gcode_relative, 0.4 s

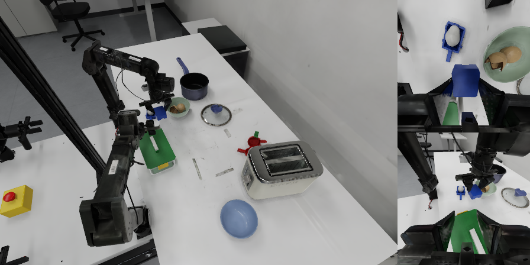R 122 39 159, 32 77 -55, 94 -32 9, 46. L 216 163 91, -1 1 -100, 100 4 -1, 52. Camera 123 -568 798, 24 58 -78, 92 -39 0

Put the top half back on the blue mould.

T1 G91 G1 X0.0 Y0.0 Z0.0 A0.0 B0.0 C0.0 S47.5
T2 G91 G1 X-23.0 Y31.9 Z-4.1 A0.0 B-0.2 C-7.8 S11.7
